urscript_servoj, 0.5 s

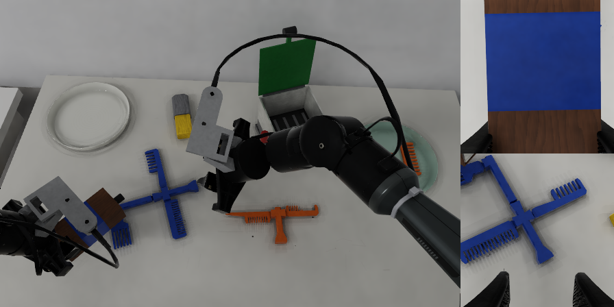R joints 32 116 -97 34 46 -70, 364 86 156, 23 57 -79, 97 -15 17, 41. L joints 10 77 -39 -19 44 64, 250 322 91, 23 -14 -96, -63 -77 -4, 52. Camera 89 31 688, 50 4 -86, 7 -100 0
servoj([0.5609, 2.0278, -1.6974, 0.5870, 0.8100, -1.2297]) # right
rq_move(143) # right
servoj([0.1666, 1.3355, -0.6868, -0.3299, 0.7712, 1.1144]) # left
rq_move(114) # left

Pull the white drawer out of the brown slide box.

servoj([0.6580, 2.1839, -1.6740, 0.8434, 0.9739, -1.6177]) # right
rq_move(140) # right
servoj([0.2132, 1.3666, -0.6308, -0.4618, 0.8724, 1.7444]) # left
rq_move(224) # left
